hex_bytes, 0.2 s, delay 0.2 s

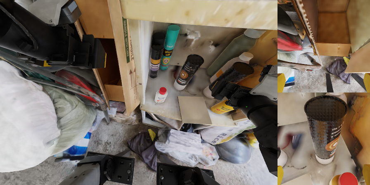R 328 282 156, 38 50 78, 90 -1 -43, 93. L -158 152 182, 6 88 46, 99 -1 -11, 93. Camera 454, -5 87 49, 100 6 0

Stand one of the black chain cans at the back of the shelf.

7FE80180D7F780480A000800800800800800800000
